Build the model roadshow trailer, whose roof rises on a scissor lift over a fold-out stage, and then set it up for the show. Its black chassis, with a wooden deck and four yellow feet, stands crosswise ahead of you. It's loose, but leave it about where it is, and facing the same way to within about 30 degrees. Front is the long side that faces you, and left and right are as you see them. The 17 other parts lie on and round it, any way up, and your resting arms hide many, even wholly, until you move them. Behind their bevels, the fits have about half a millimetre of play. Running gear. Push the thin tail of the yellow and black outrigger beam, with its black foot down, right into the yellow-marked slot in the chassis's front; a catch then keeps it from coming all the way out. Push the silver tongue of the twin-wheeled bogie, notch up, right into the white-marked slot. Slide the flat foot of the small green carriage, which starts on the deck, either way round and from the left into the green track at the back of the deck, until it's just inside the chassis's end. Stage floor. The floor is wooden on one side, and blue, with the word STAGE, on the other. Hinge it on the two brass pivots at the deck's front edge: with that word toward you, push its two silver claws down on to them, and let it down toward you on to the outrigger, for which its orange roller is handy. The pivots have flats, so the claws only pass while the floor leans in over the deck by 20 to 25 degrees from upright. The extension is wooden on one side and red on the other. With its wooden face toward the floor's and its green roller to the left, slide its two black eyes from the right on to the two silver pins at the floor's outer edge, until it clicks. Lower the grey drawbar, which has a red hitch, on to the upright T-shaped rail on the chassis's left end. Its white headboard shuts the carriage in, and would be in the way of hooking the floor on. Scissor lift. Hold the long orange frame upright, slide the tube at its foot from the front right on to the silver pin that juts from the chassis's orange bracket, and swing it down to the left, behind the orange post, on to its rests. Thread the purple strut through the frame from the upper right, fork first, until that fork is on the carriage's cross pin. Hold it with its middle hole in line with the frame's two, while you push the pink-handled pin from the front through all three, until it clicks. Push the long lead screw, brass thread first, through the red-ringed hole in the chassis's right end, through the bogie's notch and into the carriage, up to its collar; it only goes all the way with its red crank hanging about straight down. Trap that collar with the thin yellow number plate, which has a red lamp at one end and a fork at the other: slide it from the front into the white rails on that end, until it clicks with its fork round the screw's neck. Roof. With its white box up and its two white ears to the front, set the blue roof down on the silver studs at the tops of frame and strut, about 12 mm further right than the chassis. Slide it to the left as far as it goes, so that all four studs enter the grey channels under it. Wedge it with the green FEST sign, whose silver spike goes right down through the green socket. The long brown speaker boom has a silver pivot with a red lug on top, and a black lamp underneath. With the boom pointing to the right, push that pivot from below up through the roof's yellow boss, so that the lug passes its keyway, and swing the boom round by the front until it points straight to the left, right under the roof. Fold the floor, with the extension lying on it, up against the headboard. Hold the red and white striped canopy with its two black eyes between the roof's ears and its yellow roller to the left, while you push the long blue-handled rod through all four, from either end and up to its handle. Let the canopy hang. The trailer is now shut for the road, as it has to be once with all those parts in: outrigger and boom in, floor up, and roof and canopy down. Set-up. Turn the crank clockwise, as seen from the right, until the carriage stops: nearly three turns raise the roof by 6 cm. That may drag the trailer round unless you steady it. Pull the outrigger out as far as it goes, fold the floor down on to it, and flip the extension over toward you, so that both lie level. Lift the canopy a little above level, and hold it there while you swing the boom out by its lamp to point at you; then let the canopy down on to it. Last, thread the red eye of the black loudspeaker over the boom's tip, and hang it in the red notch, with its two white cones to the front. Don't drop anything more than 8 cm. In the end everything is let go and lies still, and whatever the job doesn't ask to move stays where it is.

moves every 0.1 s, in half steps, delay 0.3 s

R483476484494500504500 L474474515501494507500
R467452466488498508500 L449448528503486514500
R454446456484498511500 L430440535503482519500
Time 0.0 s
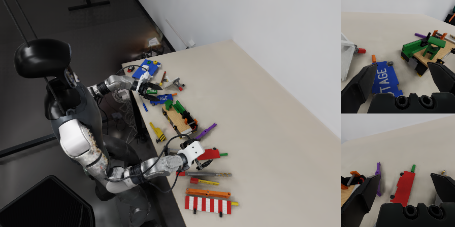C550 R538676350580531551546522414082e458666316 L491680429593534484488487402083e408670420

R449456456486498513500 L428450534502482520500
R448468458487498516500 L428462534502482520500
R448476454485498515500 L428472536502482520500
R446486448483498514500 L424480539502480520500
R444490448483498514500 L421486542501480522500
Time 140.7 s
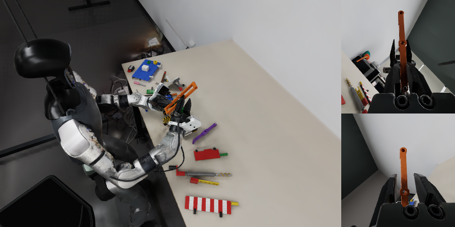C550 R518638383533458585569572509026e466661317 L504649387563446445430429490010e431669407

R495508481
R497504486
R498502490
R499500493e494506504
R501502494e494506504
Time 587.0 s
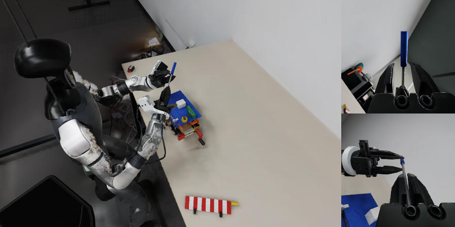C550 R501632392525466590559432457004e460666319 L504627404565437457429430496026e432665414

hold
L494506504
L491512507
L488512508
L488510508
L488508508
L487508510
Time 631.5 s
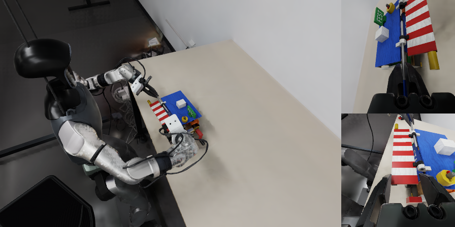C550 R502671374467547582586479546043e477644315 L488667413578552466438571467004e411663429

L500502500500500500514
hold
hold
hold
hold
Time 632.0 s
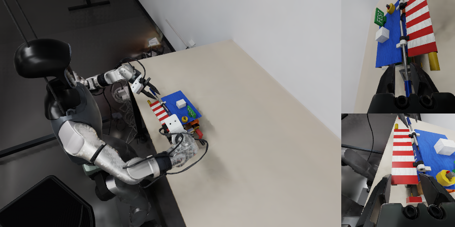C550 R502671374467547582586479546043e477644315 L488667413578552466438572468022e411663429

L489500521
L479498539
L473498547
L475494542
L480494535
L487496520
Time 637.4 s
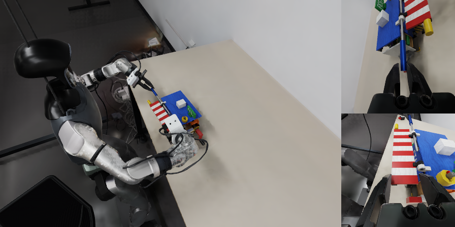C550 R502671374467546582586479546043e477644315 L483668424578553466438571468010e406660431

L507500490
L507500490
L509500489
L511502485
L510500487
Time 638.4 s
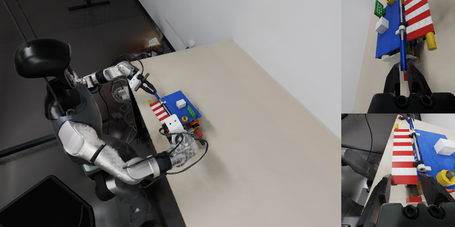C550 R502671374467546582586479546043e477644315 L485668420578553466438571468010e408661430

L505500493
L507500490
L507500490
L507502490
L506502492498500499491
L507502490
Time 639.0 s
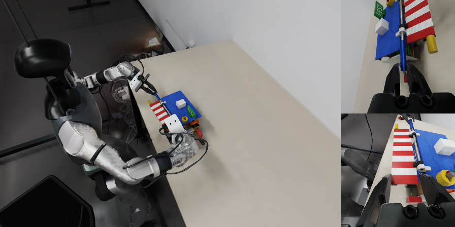C550 R502671374467546582586479546043e477644315 L486668418578553466438572468010e409662430

L507500490
L507500488
L507500488
L508500486
L508500486
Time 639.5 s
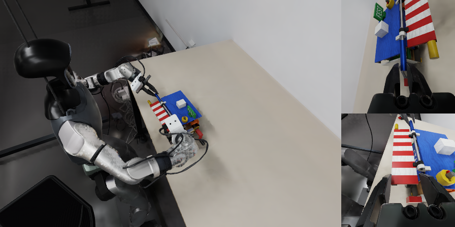C550 R502671374467547582586479546043e477644315 L488668416578552466438571468010e410662429

L505500489
L502500494
L502500496
L502500496
L502500496
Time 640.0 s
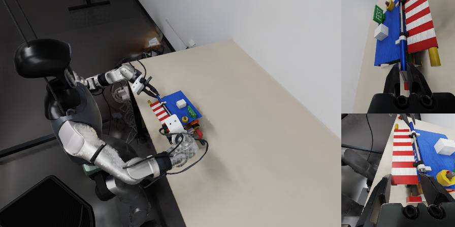C550 R502671374467547582586479546043e477644315 L489668414578553466438571467010e411663429

L502500496
L502500496
L502500496
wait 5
L500500496500502500514
L500500496500502500513
L499498497500502500510
L500498504
L500498504
L500500504
L500502504
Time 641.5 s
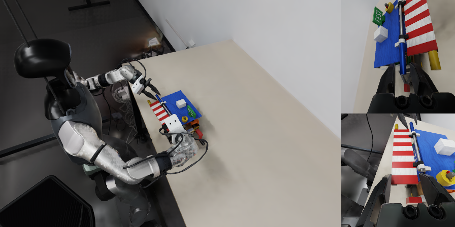C550 R502671375467546582586479546043e477644315 L489668413578552465438572468022e412663429

R503504499506500485490 L486494513
R504508500514502473490 L471486522
R504508500512500477490 L474484515
R504506502510500476490 L476480509
R504506500510502478490 L476482509498500499500
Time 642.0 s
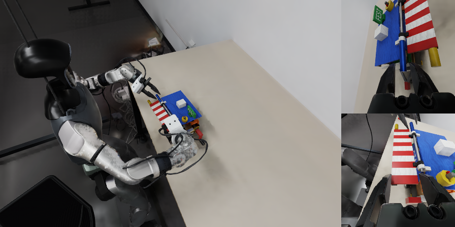C550 R502672375471545584584470545043e476645314 L486668416578553467438571468022e410662429

R504508500512502477490 L476484511
R504504500510500482490 L482486507
R506508501512500477490 L489494504
R506510502515502470490 L496498500
R506512502519502462490
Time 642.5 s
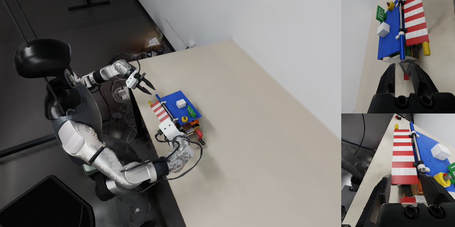C550 R503673375477542588579455542043e474648313 L482664419578553467438572468022e406661430

R508510501521502461490
R508510501521502461490
R508510501521502461490
R508510501521502461490
R508510501520502463490
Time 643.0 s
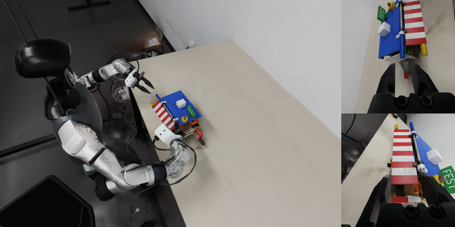C550 R504674376487534593565432534043e473650314 L482664419578552467438572468022e406661430

R504508500513500475490
R503504497505500489490
R499504497
hold
hold
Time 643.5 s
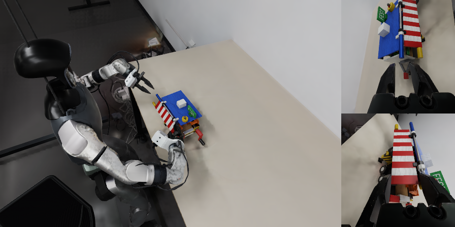C550 R506675376494524597549416524043e474653319 L482664419578552466438571468022e406661431

hold
hold
hold
R498502499497500501514
R500502500497500501510
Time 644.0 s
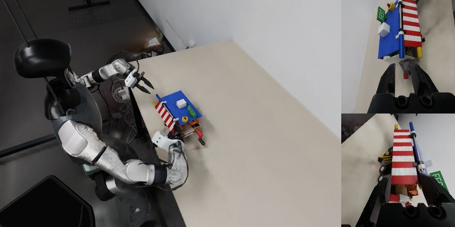C550 R506675376494524597548416523043e474652319 L482664419578552466438571468022e406661431

R500502500500500500508
R501504498
hold
hold
R503496488
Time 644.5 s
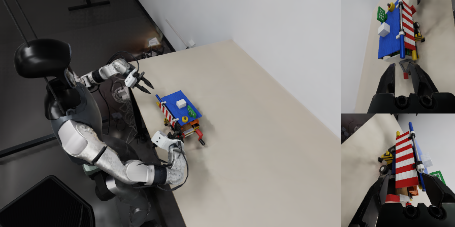C550 R505676376494524597549416524053e474652318 L482664419578552466438571468022e406661431

R502494479
R503492473e497496486
R502492481
R499498482
R499498482
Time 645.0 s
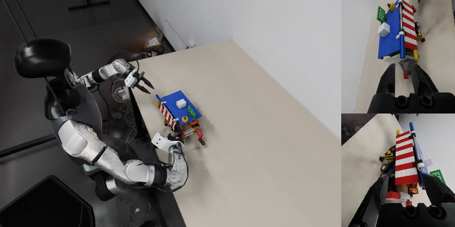C550 R506674374494524597548415524053e474652318 L482664419578552466438571468022e406661431

R500500480
R501500478
R501500478
R502496486
R501498492e496500489
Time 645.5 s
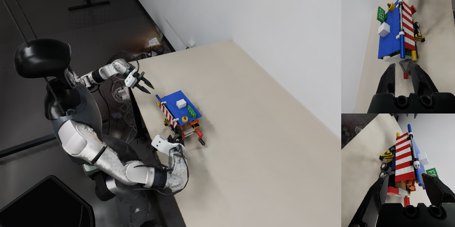C550 R506674370494524597548416524053e474651317 L482664419578552466438571468022e406661431

R502500496e495502491
R502500496
Re496502489
Re496500489
Re496500489
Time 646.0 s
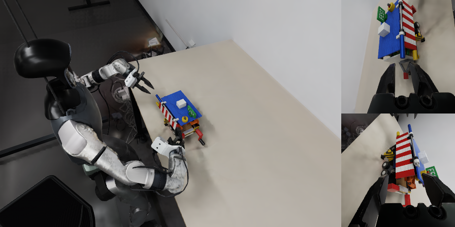C550 R506673369494524597548416524053e474651317 L482664419578552466438571468022e406661431

Re496500489
Re496500489
Re496500489
Re496500489
Re496500489
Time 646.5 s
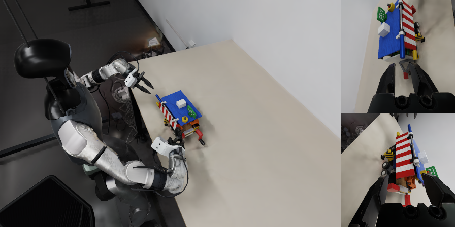C550 R506674369494524597548416524053e474652317 L482664419578552466438571468022e407660431

Re496500489
Re496500489
Re496500489
Re496500489
Re496500489
Re496500489
Re496500489
Re496500489
Re496500489
R516482498509512504500e492502483 L512494472508512501515
R531464494518522508500e488502477 L524488445516522503515
R532460496519520506500 L523490447516522503508
R538450499525522507500 L520504443518524508500
R544444493529526508500 L522510435522528510500
R550436485534532512500 L522518429528532510500
R552434481536534513500 L516532433531530514500
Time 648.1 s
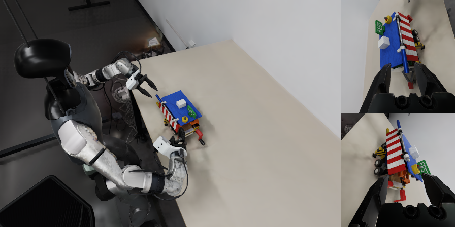C550 R512668367507513599555417507053e472652313 L486661408571557460433573486036e415658432

R550436476535532515500 L510538441533528514500
R549436473535532515500 L508538447534528512500
R547436466535532515500 L506542457536526513500e545474496
R546440463534532517500 L503544462536526511500e544470495
R543442460535530520500 L500546470539524510500
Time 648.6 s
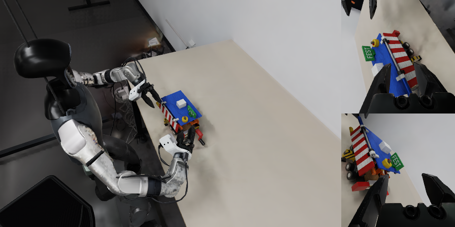C550 R522656362531492595561426473053e468652308 L489666394556572459428567519036e427654431

R542446457535530520500 L500546474537522510500
R538452458534528521500 L502540481541522507500
R535456459531528524500 L503538488541520505500
R529462458529526528500 L503534497542520503500e535466489
R526468461529526530500 L504532502542518503500e534462491
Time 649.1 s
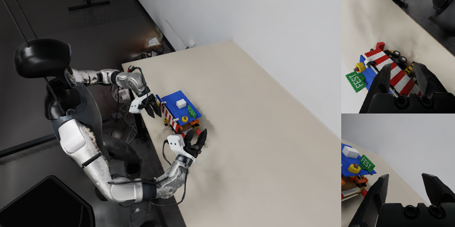C550 R531646353554478581562446443053e465650302 L488675387543586472431552550036e435649429

R519476467526524531500 L503530508542518503500
R515484471522522534500 L505528509543516501500
R504496480519520537500 L510518517545516498500
R497504488516518539500 L515510522545516496500
R484516497508514543500 L519500528544514493500e526458485
